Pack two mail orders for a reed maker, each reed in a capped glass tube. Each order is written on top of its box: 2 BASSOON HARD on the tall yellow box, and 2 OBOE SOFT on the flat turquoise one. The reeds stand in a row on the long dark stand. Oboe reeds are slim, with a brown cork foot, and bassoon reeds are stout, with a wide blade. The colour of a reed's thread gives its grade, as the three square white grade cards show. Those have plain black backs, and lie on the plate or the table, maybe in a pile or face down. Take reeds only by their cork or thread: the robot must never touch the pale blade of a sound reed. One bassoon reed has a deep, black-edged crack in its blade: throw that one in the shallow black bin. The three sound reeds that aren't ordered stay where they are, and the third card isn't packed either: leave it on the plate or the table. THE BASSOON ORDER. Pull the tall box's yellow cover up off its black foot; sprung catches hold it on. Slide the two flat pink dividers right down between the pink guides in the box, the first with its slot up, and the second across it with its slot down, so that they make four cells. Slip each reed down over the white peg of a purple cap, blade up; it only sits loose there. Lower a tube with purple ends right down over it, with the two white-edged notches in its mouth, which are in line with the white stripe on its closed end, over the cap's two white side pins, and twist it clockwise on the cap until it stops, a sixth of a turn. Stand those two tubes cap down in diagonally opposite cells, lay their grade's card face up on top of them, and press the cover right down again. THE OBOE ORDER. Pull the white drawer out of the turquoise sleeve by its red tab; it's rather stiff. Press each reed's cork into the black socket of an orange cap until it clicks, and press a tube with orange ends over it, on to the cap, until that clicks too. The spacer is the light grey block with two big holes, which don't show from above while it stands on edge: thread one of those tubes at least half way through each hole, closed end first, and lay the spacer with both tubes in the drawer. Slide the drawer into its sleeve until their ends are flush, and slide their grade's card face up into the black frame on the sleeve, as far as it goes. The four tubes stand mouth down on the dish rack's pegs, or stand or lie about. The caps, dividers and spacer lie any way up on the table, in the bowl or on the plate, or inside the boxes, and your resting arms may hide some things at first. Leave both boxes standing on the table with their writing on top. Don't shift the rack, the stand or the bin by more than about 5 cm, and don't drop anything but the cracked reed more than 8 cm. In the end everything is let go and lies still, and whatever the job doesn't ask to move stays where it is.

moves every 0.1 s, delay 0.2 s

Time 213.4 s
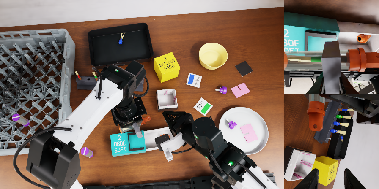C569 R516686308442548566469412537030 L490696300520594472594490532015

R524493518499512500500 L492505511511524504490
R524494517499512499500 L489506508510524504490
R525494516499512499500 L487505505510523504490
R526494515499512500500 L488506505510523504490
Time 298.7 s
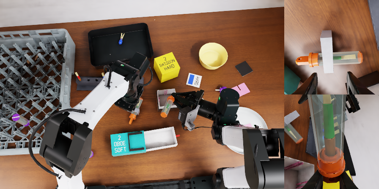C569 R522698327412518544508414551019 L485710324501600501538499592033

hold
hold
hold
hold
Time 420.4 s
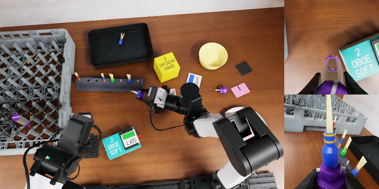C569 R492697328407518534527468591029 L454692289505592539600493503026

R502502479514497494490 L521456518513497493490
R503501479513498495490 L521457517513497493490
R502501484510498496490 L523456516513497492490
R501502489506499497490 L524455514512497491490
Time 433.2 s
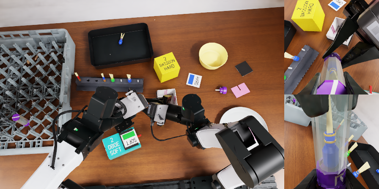C569 R493698321408518534521450584029 L489682313552569551552522417026

hold
hold
hold
hold
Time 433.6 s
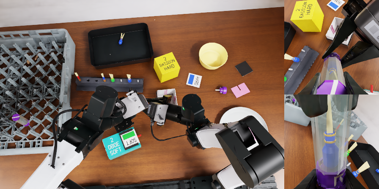C569 R493698321408518534522450584029 L490682314552569550552521417026

hold
hold
hold
hold
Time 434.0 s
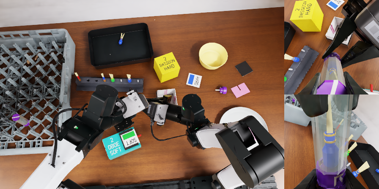C569 R493697321408518535522450584029 L490682314552570550551522417026

R500500500500500500540
R500500500500500500540
R500501500500500500540
R501501503500502499516 L501495502500497497490
R502502503500502499511 L501495502500497496490
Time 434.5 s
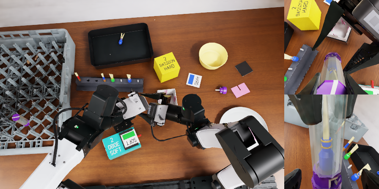C569 R492697320407517532520450584072 L489683313551571548547524415026

R502502504 L501495502500497496490
R502502503 L501495501500497497490
R502502503 L500497500499497498490
R501502503 L500497500
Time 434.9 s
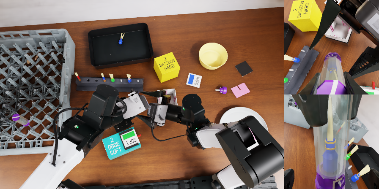C569 R492697320407517532520450584083 L489683314551571549548523416026

R514503501499503499500 L498489497501498498490
R526505499498503498500 L495481493502498497490
R535503495498503499500 L492477491501497497490
R536500491 L491476493500496497490
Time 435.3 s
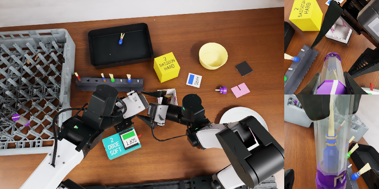C569 R495698320408519535522451584083 L489681312552570550551522417026

R525498491493502502500 L489483499497493500490
R515497493486504503500 L486489504494490502490
R506494496483506504500 L485494507492488502490
R503492500482509504500 L484497510491486503490
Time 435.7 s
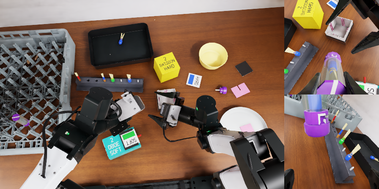C569 R504698319410522538526455586083 L486677309550572549555517418026

R504495503482511504500 L484501510490486503490
R505496505482513504500 L484502511490486503490
R506497507482514504500 L484502511491485504490
R506496508482515505500 L484503511491485504490
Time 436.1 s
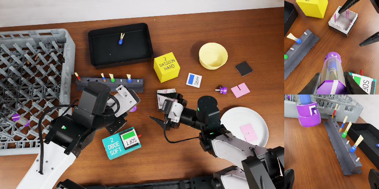C569 R506698318414528542534472590083 L481676311543578546565509424026

R507495510482516505500 L483503510491484504490
R507494510483516505500 L482503510491484504490
R508492511484517505500 L482503510491484505490
R509491511485517505500 L482503510491484505490
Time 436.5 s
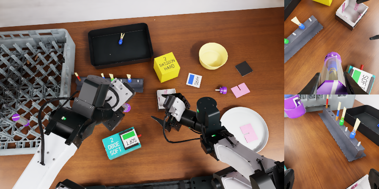C569 R509700318420537548548491587083 L477678312534584542575503434026

R510492511485518505500 L481504510491483505490
R511492511486518505500 L481504509492483506490
R512492511487518505500 L481503508492483506490
R513492510487519505500 L480503508492483506490
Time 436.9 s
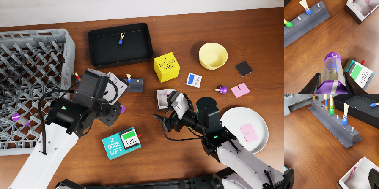C569 R513701319428545553562506578083 L473679313526590536584498446026

R514493510488520505500 L479502507492483506490
R515493510488520505500 L479502506492483507490
R517494510489521505500 L479501505492484507490
R518493510489521505500 L479500505493484507490
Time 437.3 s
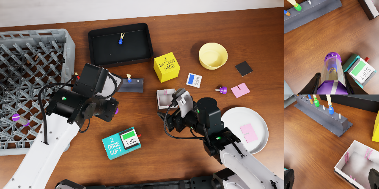C569 R518702319438554557575518564083 L468679313517594530592497460026

R520493509490522505500 L484500505496488506490
R521493509491522505500 L489500505498492505490
R522494509491523504500 L492501504499496504490
R524494509491524504500 L493501504499498504490
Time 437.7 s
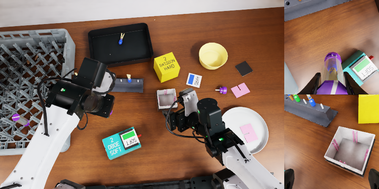C569 R524704318449561560585526546083 L464679314510596526596497472026

R525494509493524504500 L493502503499499504490
R527494509494525503500 L494502503499499504490
R528495507494525503500 L495501502499499503490
R529495507494526503500 L497500502
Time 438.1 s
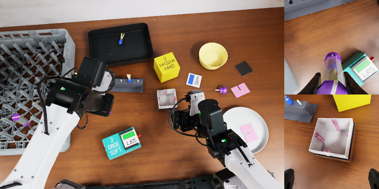C569 R531707317461569561592530525083 L463679314508596526596499473026

R530494507495526502500 L498500501
R531494506495526502500
R531494505496526501500
R531494504497526501500
